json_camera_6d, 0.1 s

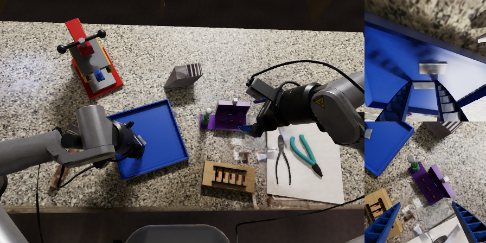R 204 -19 756, -41 8 91, 55 -78 31, 97. L -151 70 847, 17 15 98, -67 -71 22, 39. Camera 848, 6 -34 -94
{"right": {"position": [0.204, -0.019, 0.756], "rotation": [-0.729, -0.626, -0.276, 0.547, -0.776, 0.314], "gripper": 0.097}, "left": {"position": [-0.151, 0.070, 0.847], "rotation": [-0.723, 0.690, 0.019, -0.670, -0.709, 0.220], "gripper": 0.039}}

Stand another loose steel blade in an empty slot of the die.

{"right": {"position": [0.204, -0.019, 0.756], "rotation": [-0.729, -0.625, -0.278, 0.547, -0.777, 0.312], "gripper": 0.098}, "left": {"position": [-0.151, 0.070, 0.847], "rotation": [-0.722, 0.691, 0.020, -0.672, -0.708, 0.218], "gripper": 0.034}}
